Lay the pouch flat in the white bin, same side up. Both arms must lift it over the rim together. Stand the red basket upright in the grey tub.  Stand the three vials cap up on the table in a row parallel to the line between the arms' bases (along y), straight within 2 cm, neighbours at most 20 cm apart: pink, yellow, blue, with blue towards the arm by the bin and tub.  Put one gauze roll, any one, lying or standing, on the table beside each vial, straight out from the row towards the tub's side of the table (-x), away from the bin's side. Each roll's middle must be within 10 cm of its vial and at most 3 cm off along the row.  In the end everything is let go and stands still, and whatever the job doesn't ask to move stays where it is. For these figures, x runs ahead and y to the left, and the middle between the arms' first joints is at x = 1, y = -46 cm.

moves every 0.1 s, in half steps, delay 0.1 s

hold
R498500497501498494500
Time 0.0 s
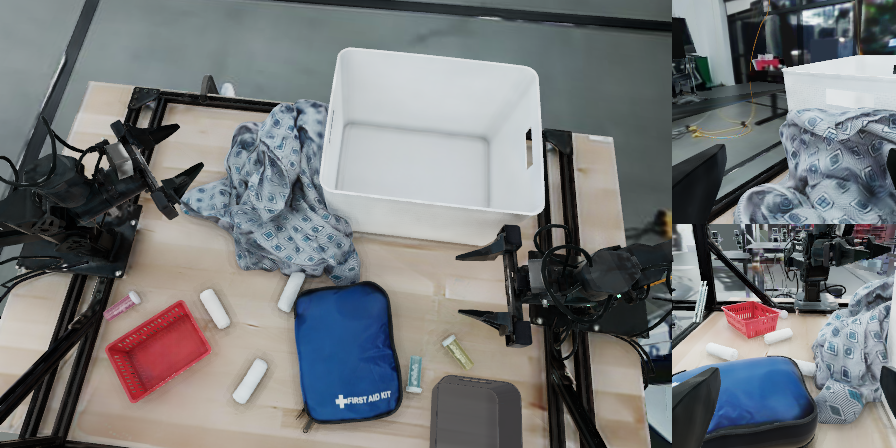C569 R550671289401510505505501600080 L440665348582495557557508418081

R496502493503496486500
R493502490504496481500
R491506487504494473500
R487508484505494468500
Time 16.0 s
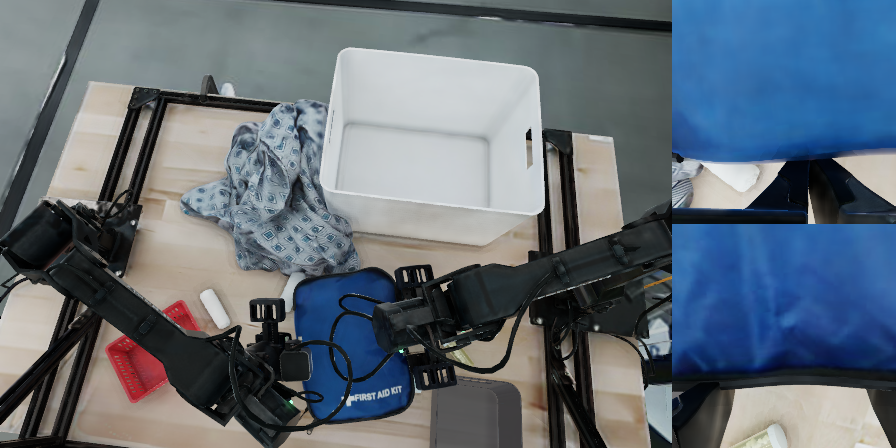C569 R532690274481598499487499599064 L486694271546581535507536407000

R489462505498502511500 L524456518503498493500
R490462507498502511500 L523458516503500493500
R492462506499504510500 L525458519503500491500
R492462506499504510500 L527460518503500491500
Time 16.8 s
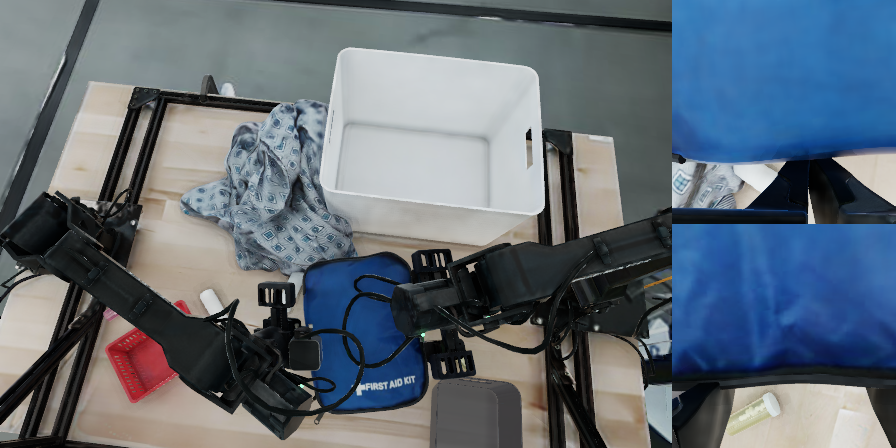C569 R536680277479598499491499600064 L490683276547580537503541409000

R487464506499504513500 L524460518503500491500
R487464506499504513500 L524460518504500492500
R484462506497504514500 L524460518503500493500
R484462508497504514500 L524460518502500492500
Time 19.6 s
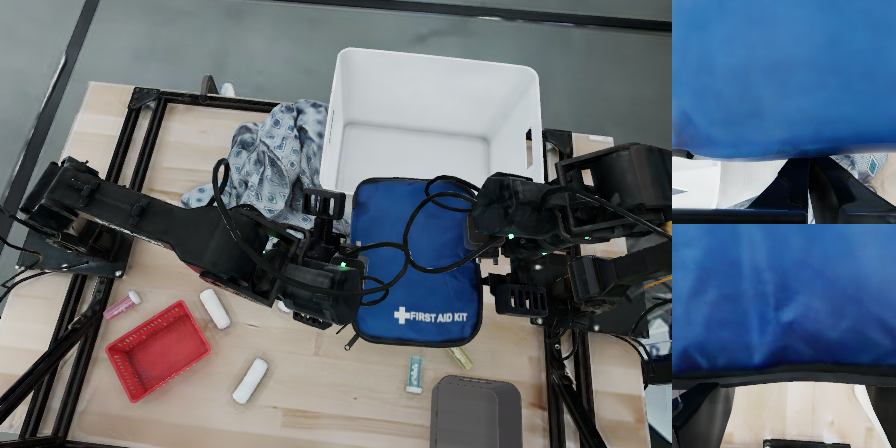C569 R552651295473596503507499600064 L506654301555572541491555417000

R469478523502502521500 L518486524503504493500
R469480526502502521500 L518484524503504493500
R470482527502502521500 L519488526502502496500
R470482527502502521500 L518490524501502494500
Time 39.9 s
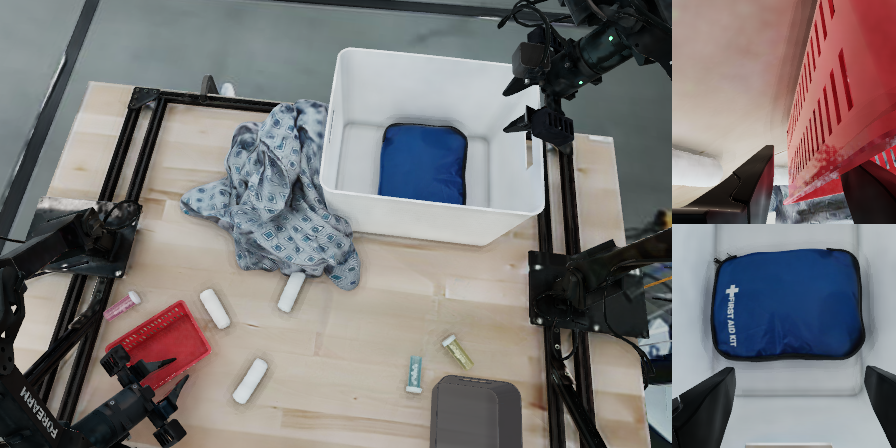C569 R570650355459591506513500599064 L435706262544570556439478576029

L500500500500500500491
hold
hold
hold
L499496498500500500484
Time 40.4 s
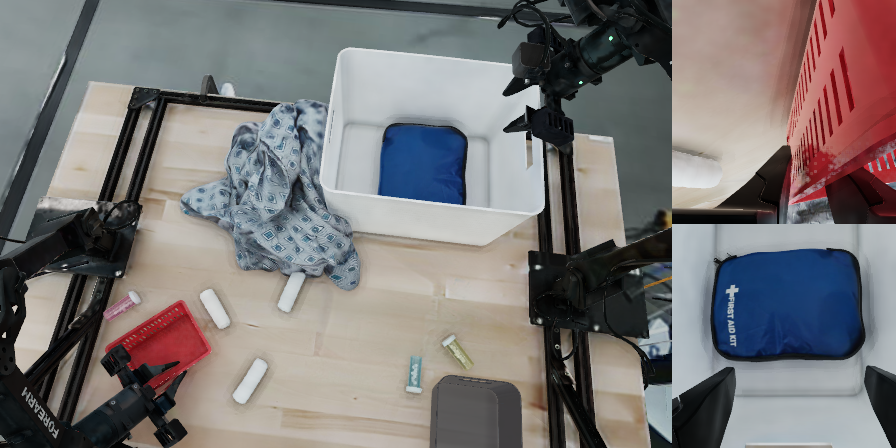C569 R570650355459591506513500599064 L435706262544570556439477576016

L500490500500500500484
L500480500500500500495
L500474500
L500472500
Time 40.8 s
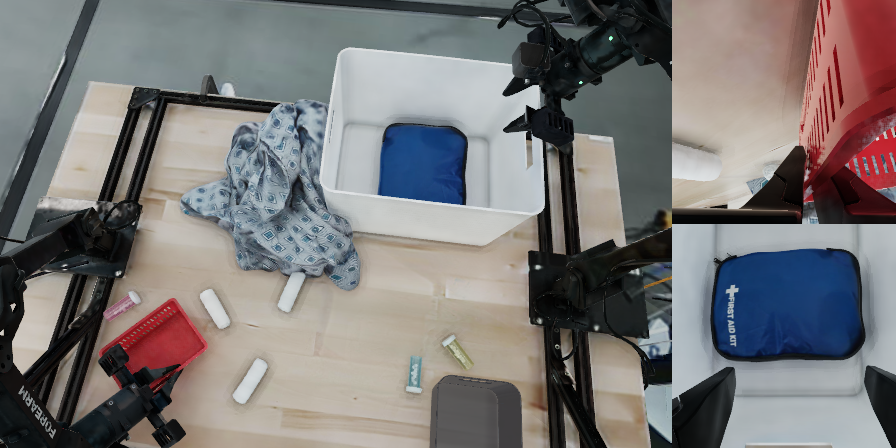C569 R570650355459591506513500599064 L435704261544570556439477576003

L501472502
L499472503
L498472501
L500470500
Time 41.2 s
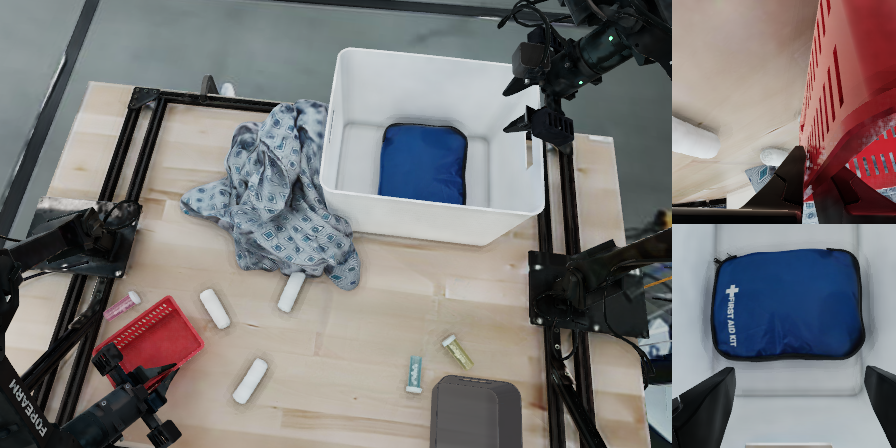C569 R570650355459591506513500599064 L435698262544570556439477576003

L500472500
L501482502
L500494500
hold
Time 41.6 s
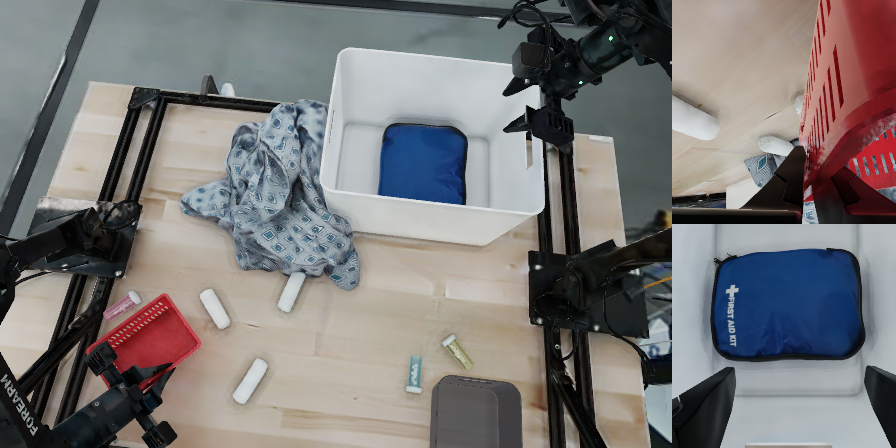C569 R570650355459591506513500599064 L435694261544570556439477576003

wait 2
L503500498
L515500490498504501498
L534500479496510505498
L553500472494514506498
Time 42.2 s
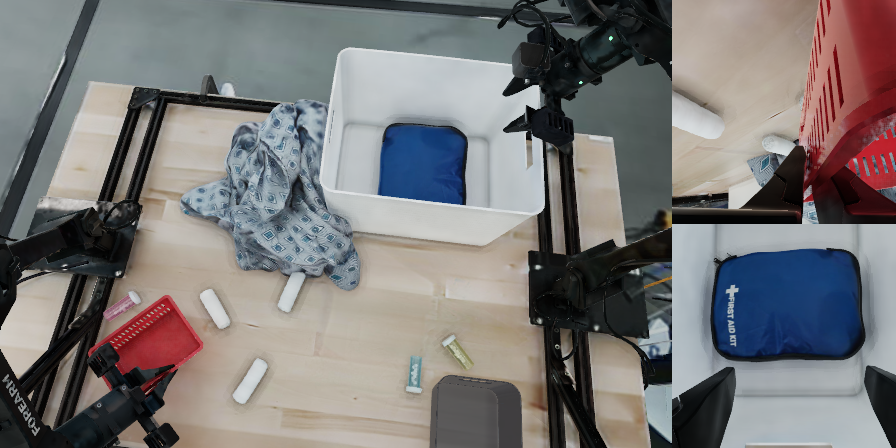C569 R570650355459591506513500599064 L437694260544571555440478577003

L567498467494516506498
L580494466495518503498
L593490467497522502498
L603482470497524499498
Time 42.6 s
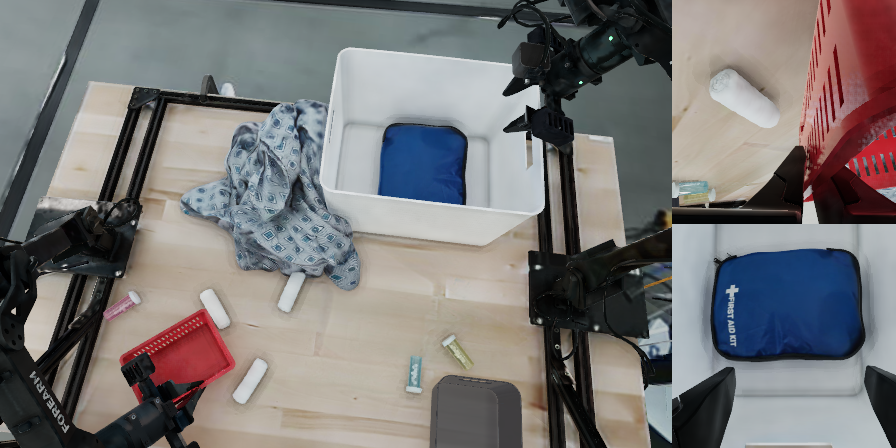C569 R570650355459591506513500599064 L451694254547575547451478584003

L609476476499522498498
L610470484499522496498
L608468493503520493498
L601466500504518492498
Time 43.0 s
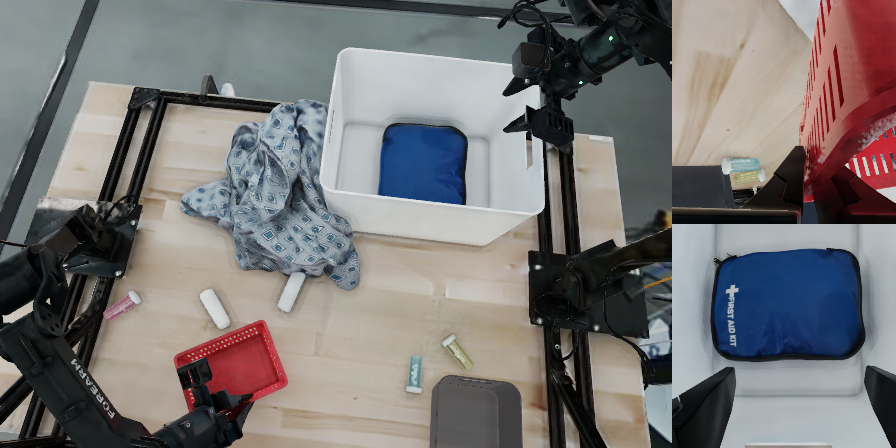C569 R570650355459591506513500599064 L472690249553575538464479591003

L589466503507516493498
L573470509507512493498
L556478508506508494498
L532486505502506496498
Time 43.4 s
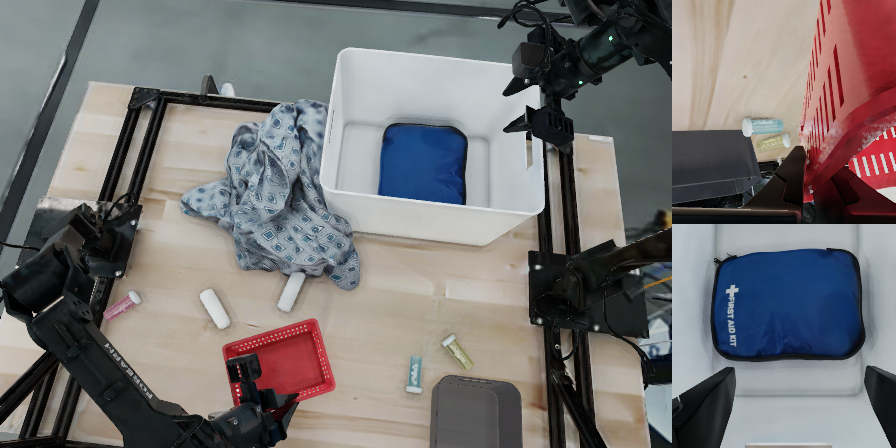C569 R570650355459591506513500599064 L489684250560572535473477593003

L513494501
hold
hold
hold
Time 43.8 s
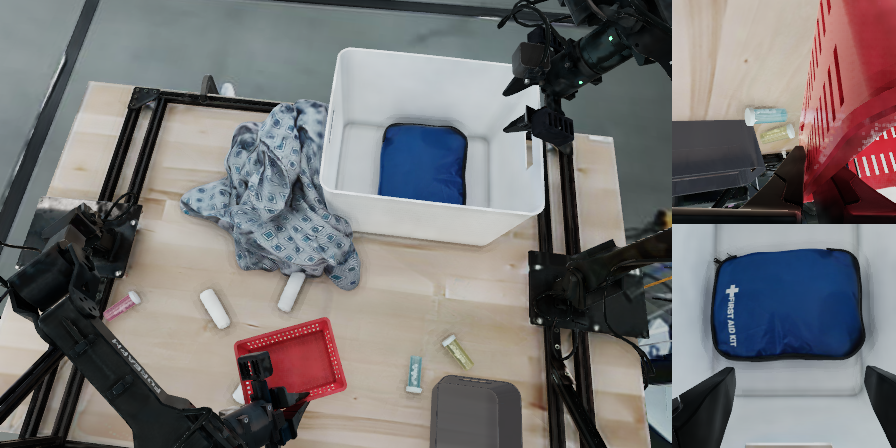C569 R570650355459591506513500599064 L492683250562571534475477594003

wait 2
R497502499500498500500
R485502496503490498500
R466504489504480495500
R448504484506468494500
R433506475507460493500
R419508465511450491500
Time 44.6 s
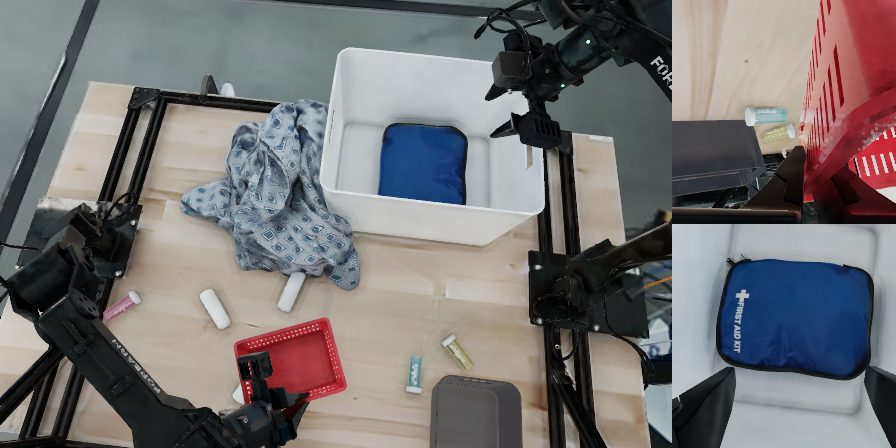C569 R562651352461592502496497600064 L492683250562571534475477594003

R408510453512444489500
R402512440513438491500
R397516425515434490500
R394516410515430490500
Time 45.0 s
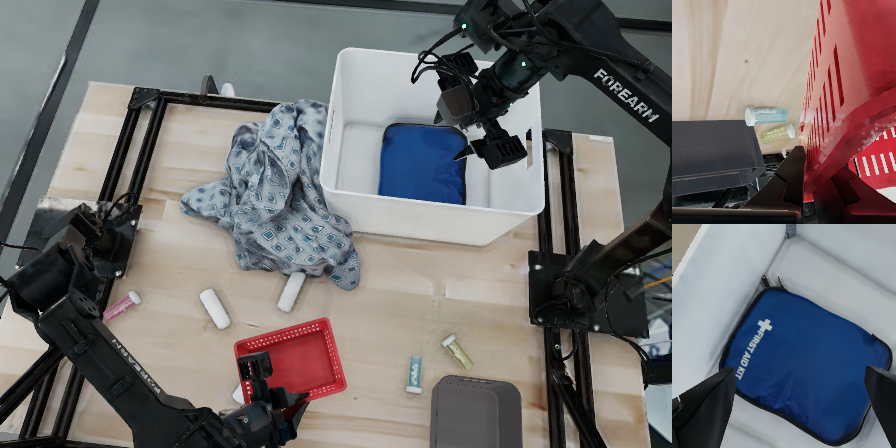C569 R544654342468595495456490589064 L492683250562571534475477594003

R397518393516428492500
R405520379517426493500
R413522366518428495500
R425522358519428497500
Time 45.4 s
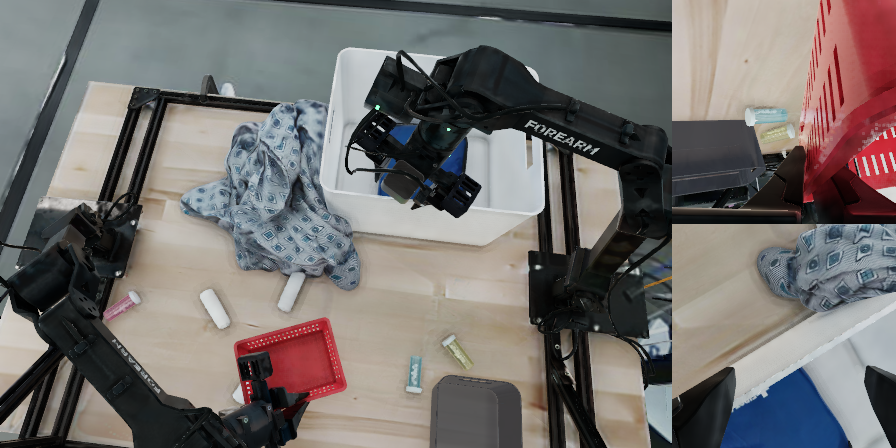C569 R524658319477597491418485555064 L492683250562571534475477594003

R438522354518432498500
R454522355518434498500
R467520361516440499500
R478520373514446500500
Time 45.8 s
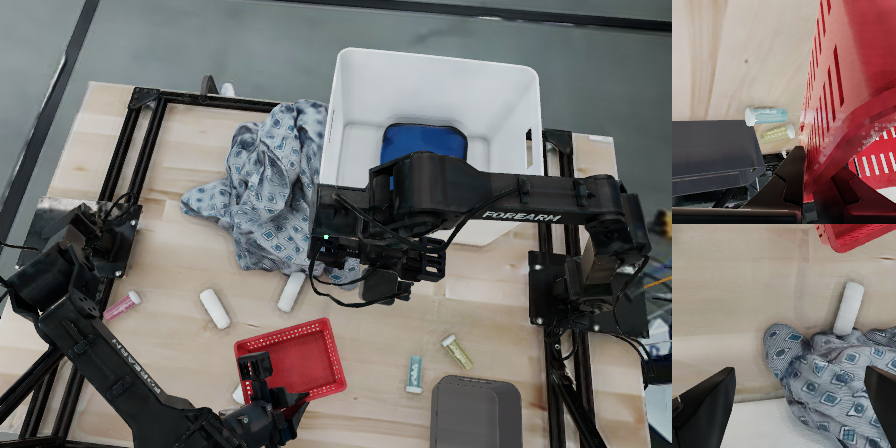C569 R512662290482598493402483509064 L492683250562571534475477594003

R489518387510454501500
R497514408507464500500
R501510432507472500500
R501506461506484501500
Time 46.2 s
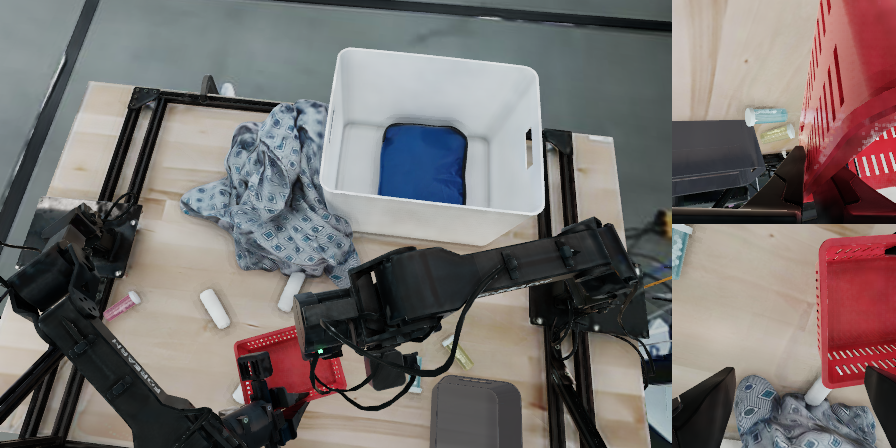C569 R511666269484599495404483478064 L492683250562571534475477594003

R500504486503494501500
hold
hold
hold
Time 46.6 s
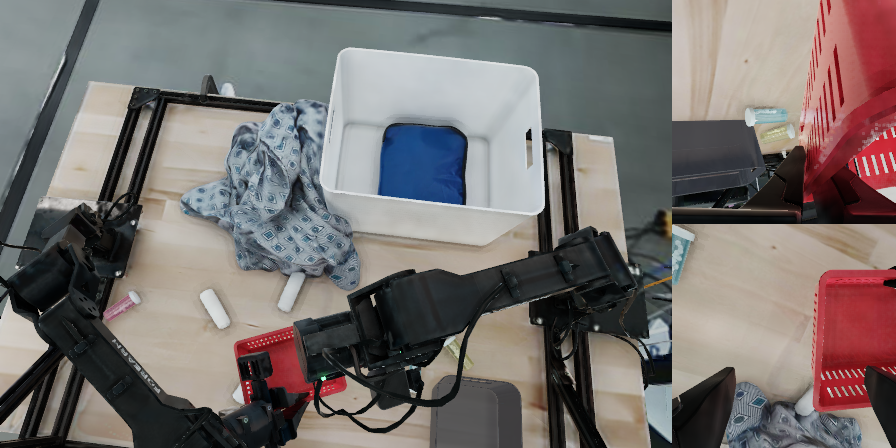C569 R511666266484599496405483473064 L492683250562571534475477594003

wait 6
R493508497500500500492
R488516496500500500492
R487520494500500500488
R486522493500500500492
R486522493500500500487
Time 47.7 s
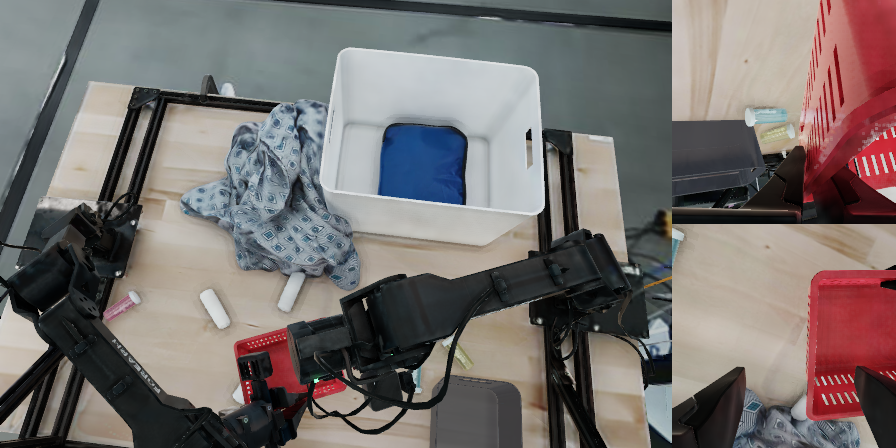C569 R508669265484599496405483473052 L492683250562571534475477594003

R486522493500500500491
R491514497500500500495
R493512497499500498492
R492514496499500498492
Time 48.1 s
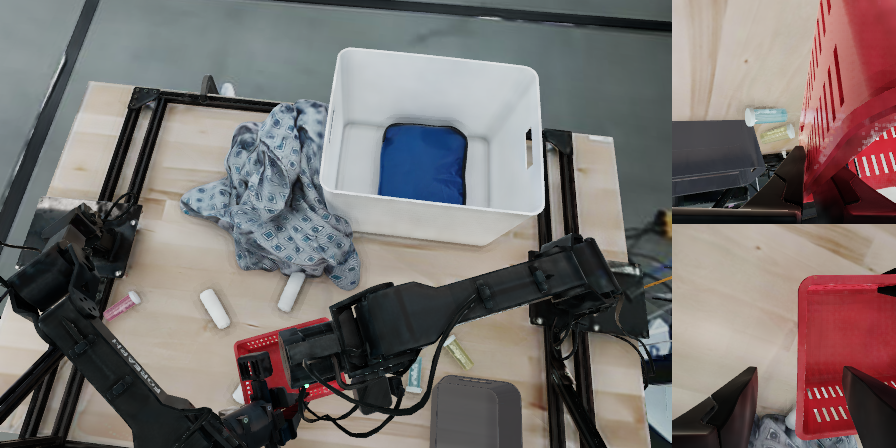C569 R506673264484599496405483473041 L492683250562571534475477594003

R492514496500500500495
R492514496500500500495
R493514497500500500495
R495514496
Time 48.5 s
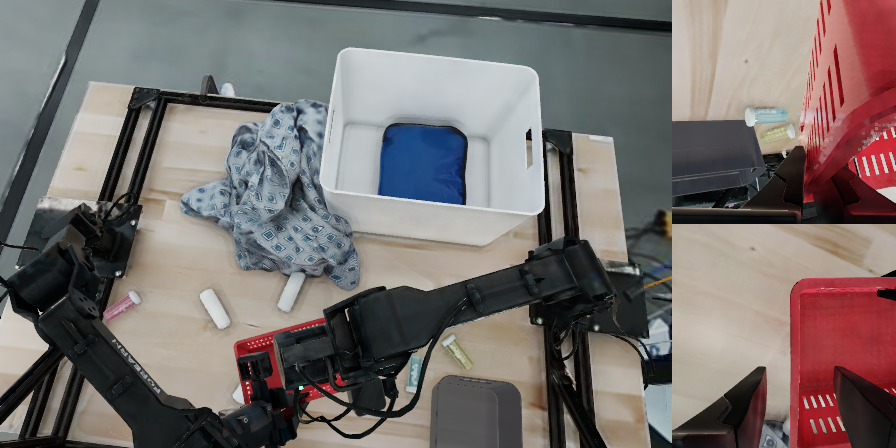C569 R504676263484599496405483473032 L492683250562571534475477594003

R499508498
R500510500
R499512498
R497512499
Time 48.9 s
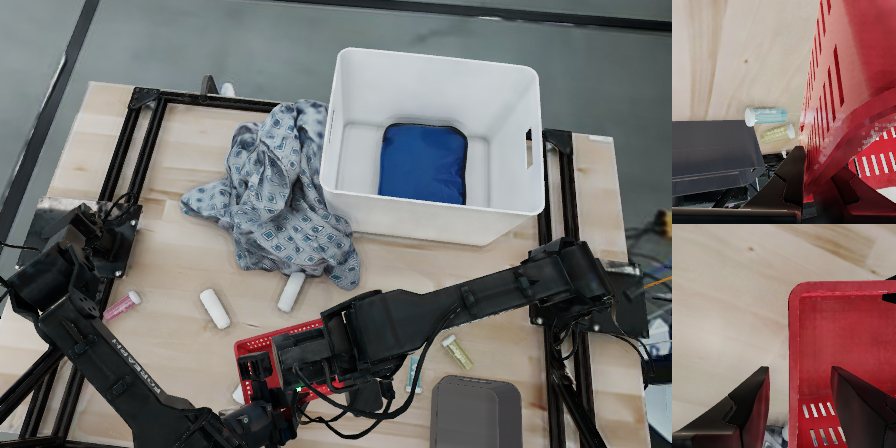C569 R504678263484599496405483473030 L492683250562571534475477594003

R497510499
R500510500
R500510500
R500510500
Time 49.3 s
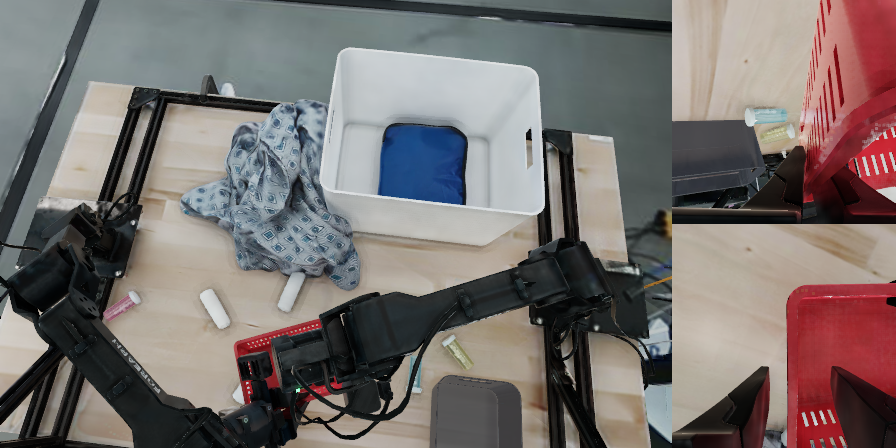C569 R503680263484599496405483473030 L492683250562571534475477594003

R500508500
R500508500
R500508500
R500510500
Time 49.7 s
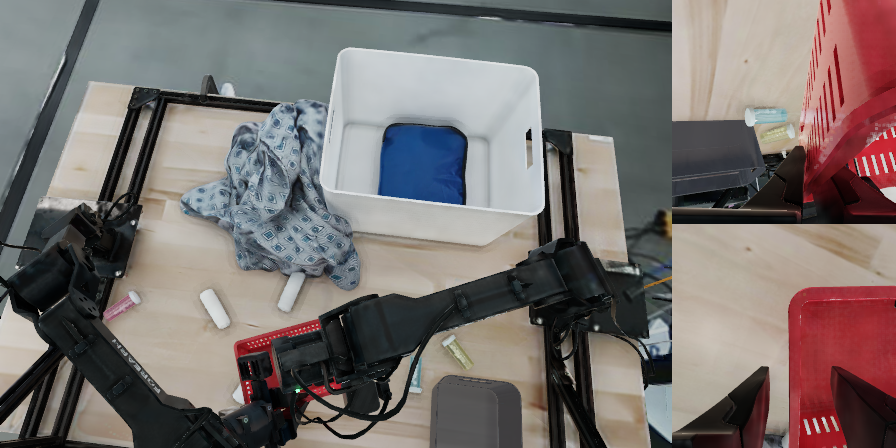C569 R503682263484599496405483473030 L492683250562571534475477594003

R500510500
R500504500500500500493
R503502501500500500493
hold
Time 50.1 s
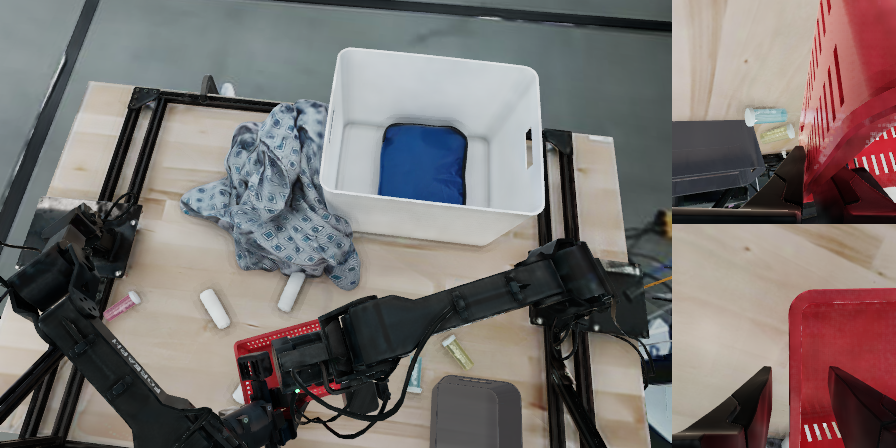C569 R503683263484599496405483473026 L492683250562571534475477594003

hold
hold
hold
R500498500500500500476
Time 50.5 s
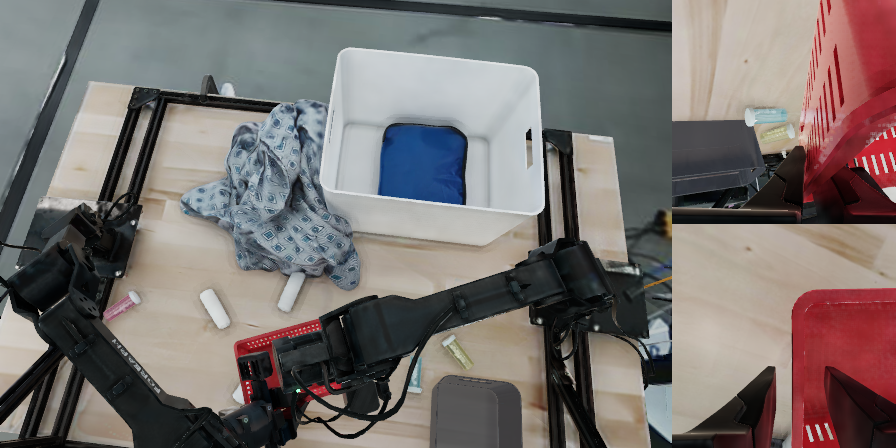C569 R503683263484599496405483473024 L492683250562571534475477594003

R500498500500500500476
R500498500500500500488
hold
hold
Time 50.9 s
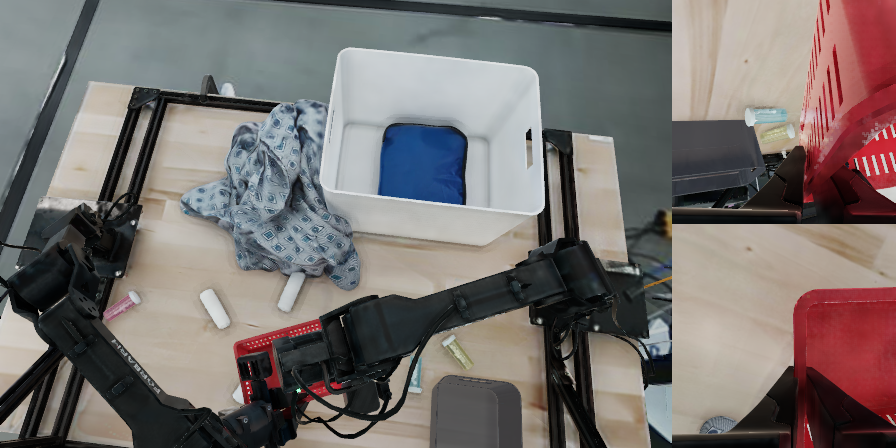C569 R503683263484599496405483473003 L492683250562571534475477594003

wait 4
L501500502500498500527
L500500500500500500527
L500500500500500500520
hold
hold
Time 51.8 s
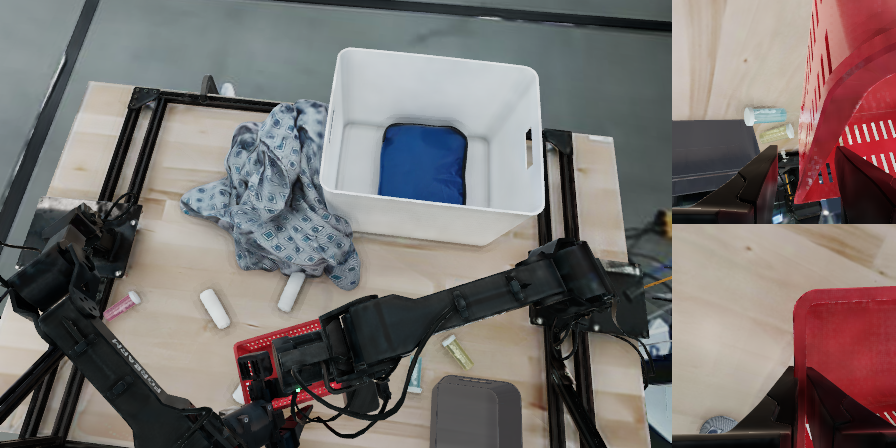C569 R503683263484599496405483473003 L492683250562571534474477594029

hold
hold
L496490498
L493478497
L493474497
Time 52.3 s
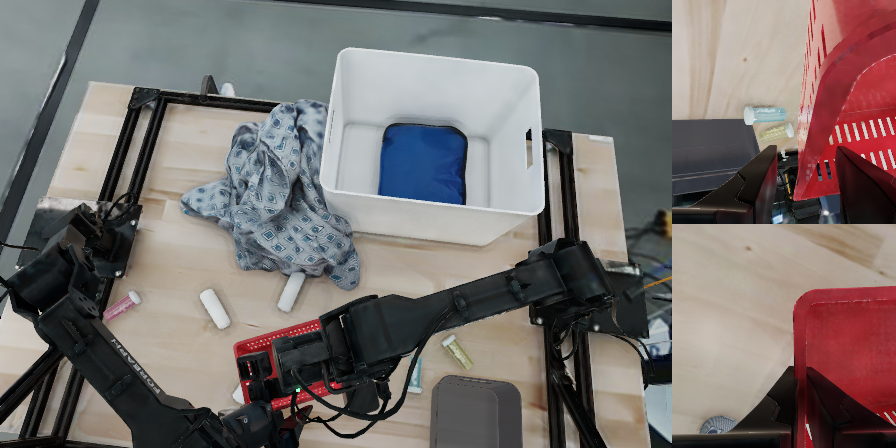C569 R503683263484599496405483473003 L492682250561571535474476594029

L493472497
L491472497
L492472498
L494484499
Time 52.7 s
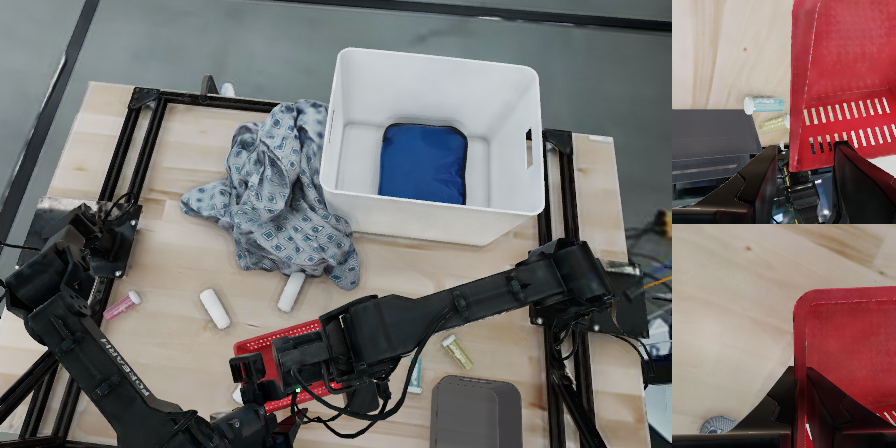C569 R503683263484599496405483473003 L490677249561571535474476594029

L500492500
hold
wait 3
R511500498502500499498
R521500496502500496498
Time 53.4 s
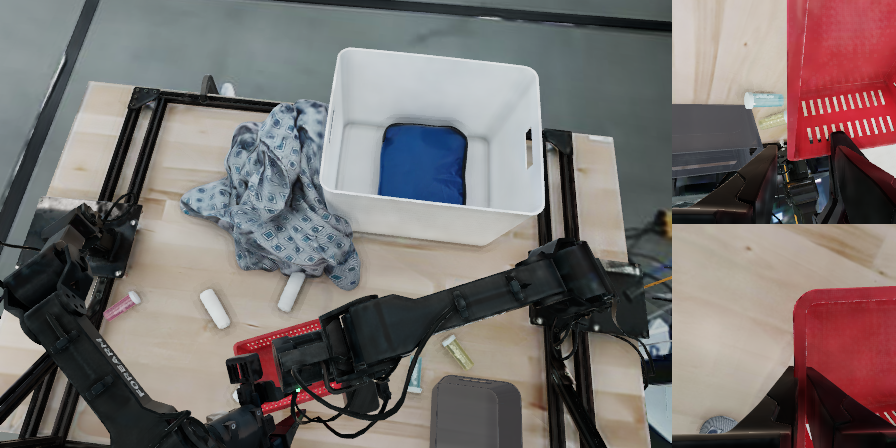C569 R504683263484599496405484473003 L490675249562571534474477594029

R526498492503500493498
R528498496503502493498
R530498494503500493498
R530500494504498492498
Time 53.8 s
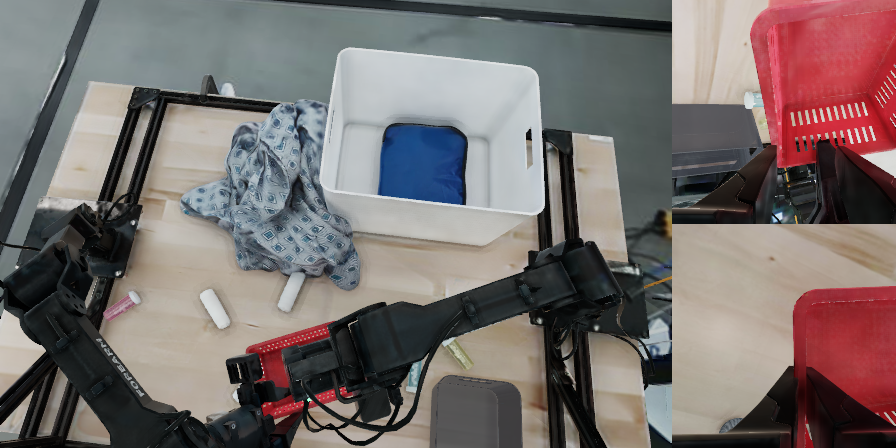C569 R509683262488599498404488473003 L490675249562571534474477594029

R528500496504496492498
R528500496504494492498
R528500496504492492498
R530500494506492494498
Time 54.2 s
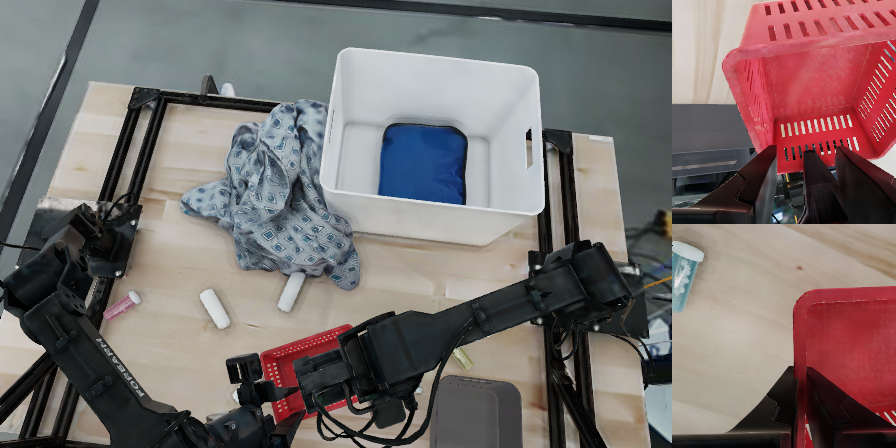C569 R514683261493600500405494470003 L490675249562571534474477594029

R530498494506488494498
R528498496504486495498
R528500496504482495498
R528500496503480498498
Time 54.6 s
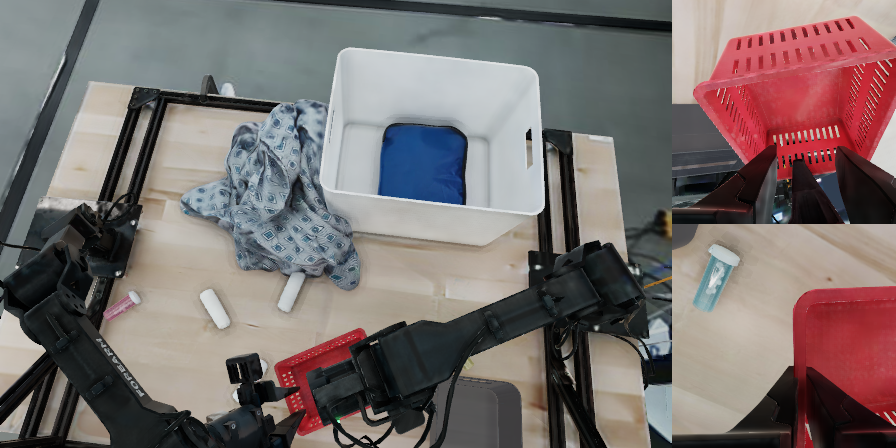C569 R520682260497600503408499462003 L490675249562571534474477594029

R530500494502478499498
R528498496502476499498
R529498493500474500498
R527500494500474500498
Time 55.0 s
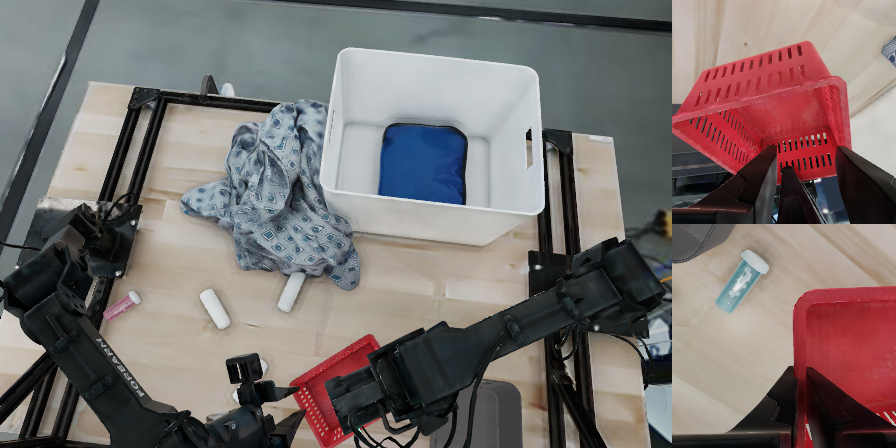C569 R526682259498600504415500448003 L490675249562571534474477594029

R527500494498474501498
R527500494498472501498
R528500491498472501498
R528500491497472502498
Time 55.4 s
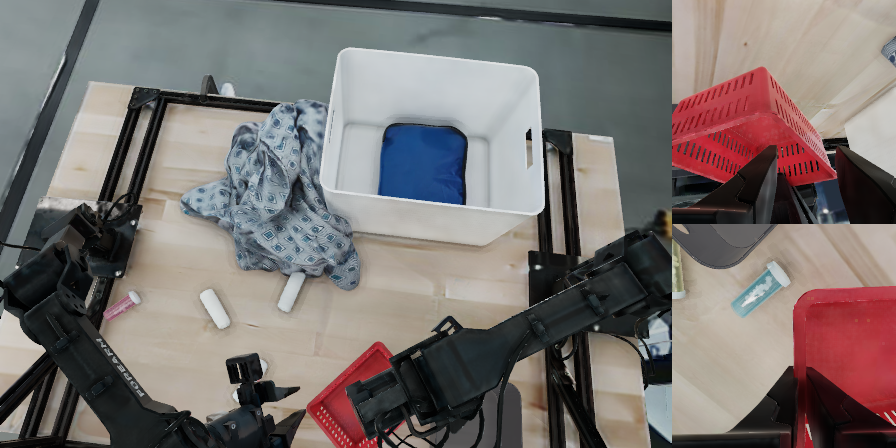C569 R531681258497600502426499433003 L490675249562571534474477594029

R528498491497474502498
R527500494497474502498
R529500493496474501498
R528500491496474501498
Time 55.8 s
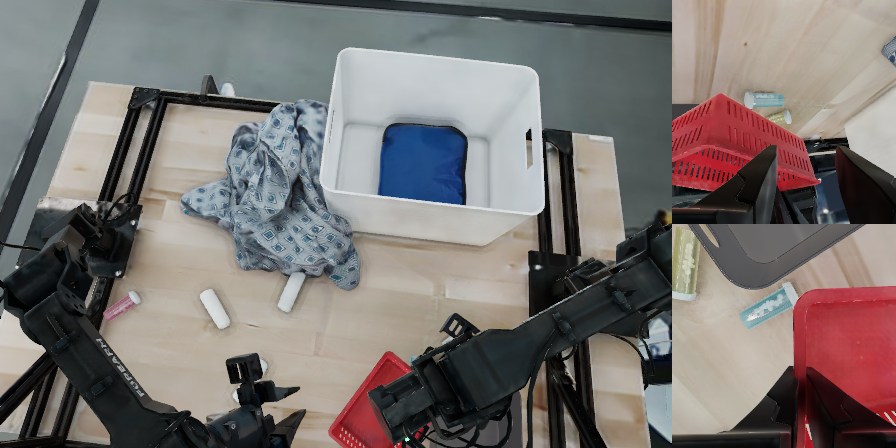C569 R536681256495600499440496420003 L490675249562571534474477594029

R528498491494474502498
R528498491494476502498
R529500493496478501498
R527500494496478501498
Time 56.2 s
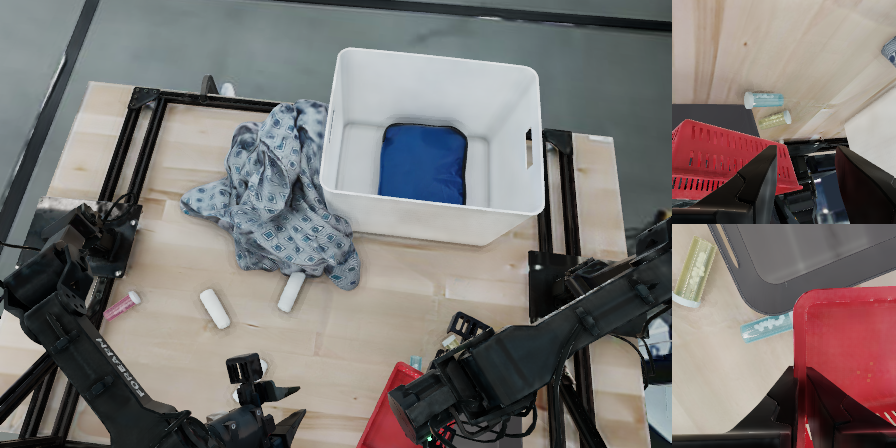C569 R542681255495600494454493411003 L490675249562571534474477594029

R528498491496478501498
R528498491496480501498
R528498491496482501498
R529500493496482501498
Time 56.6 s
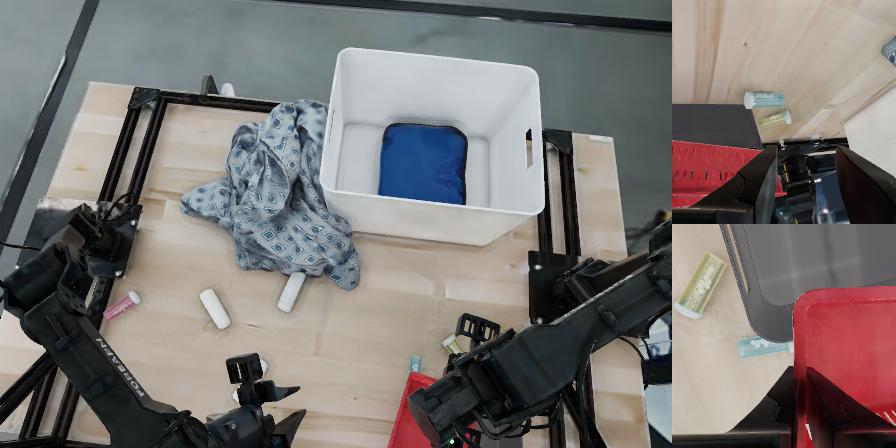C569 R547680253496599491468490406003 L490675249562571534474477594029

R529500493496484501498
R526500492496486501498
R517500496498492501498
R517498496498492501498
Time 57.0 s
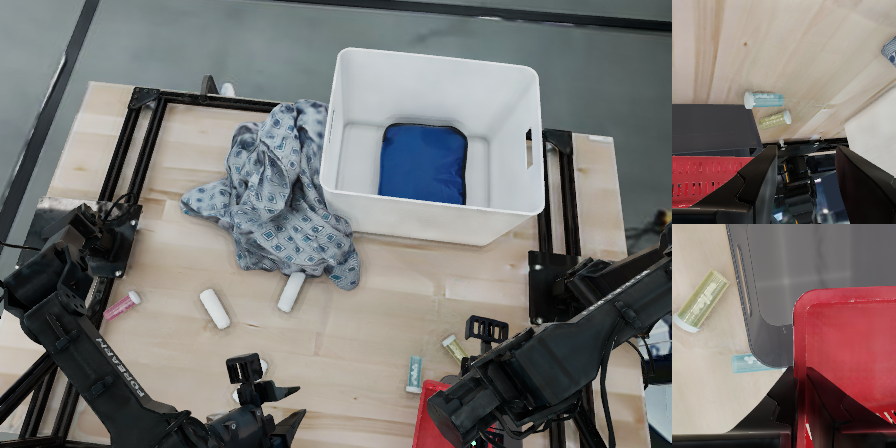C569 R552680252497599488477487403003 L490675249562571534474477594029

R518498495498492501498
R518500495497492499498
R517500496497494499498
R514500496
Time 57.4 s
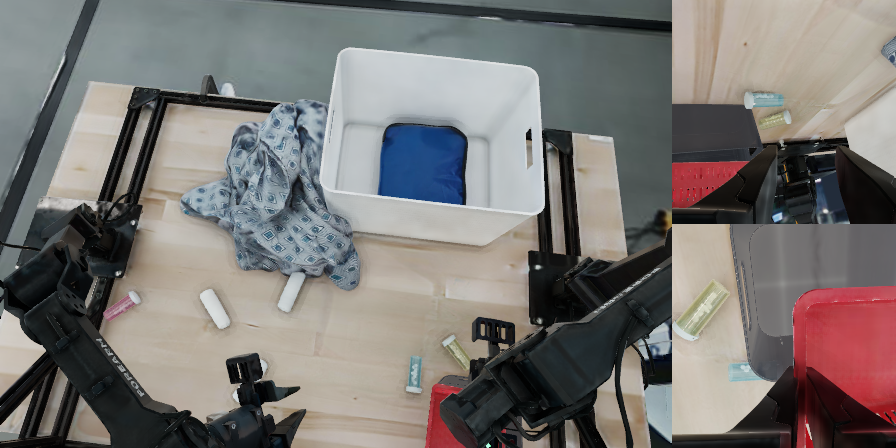C569 R555680251497599486482486403003 L490675249562571534474477594029

R514498496498496501498
R514500496500494500498
R508500497
R508500497
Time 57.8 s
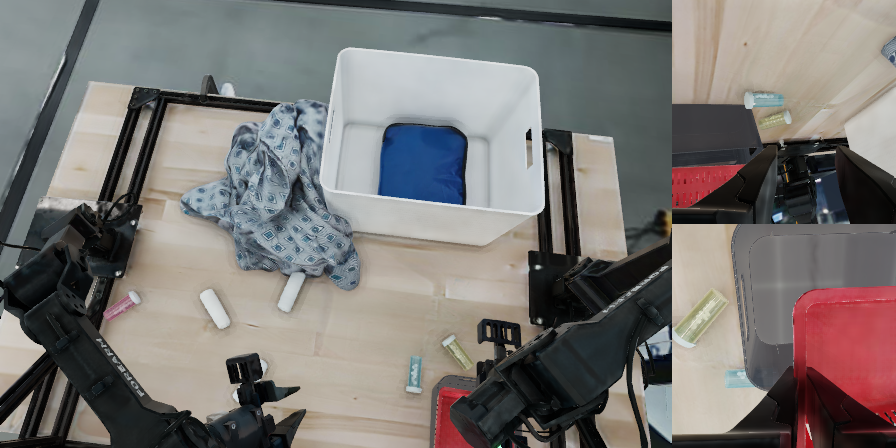C569 R558680251497599485485485402003 L490675249562571534474477594029

R509500499
R511500498497498499498
R511500498
R511500498
